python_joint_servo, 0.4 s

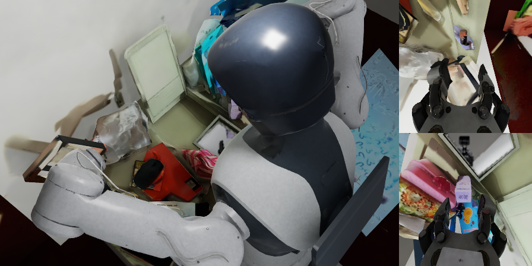R joints 48 -40 -69 -111 -87 -49 -6, 349 -314 179, 0 0 -100, 66 75 0, 65. L joints -42 -60 73 -99 119 -17 16, 462 292 184, 27 0 -96, 0 100 0, 59. Camera -123 400 1319, 35 -38 -86, -73 -69 0
right.servo_j([0.834, -0.691, -1.208, -1.944, -1.516, -0.853, -0.097])
right.gripper.move(0.065)
left.servo_j([-0.725, -1.047, 1.276, -1.734, 2.070, -0.305, 0.283])
left.gripper.move(0.059)

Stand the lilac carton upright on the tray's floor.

right.servo_j([0.870, -0.777, -1.303, -1.902, -1.502, -0.766, -0.158])
right.gripper.move(0.066)
left.gripper.move(0.060)
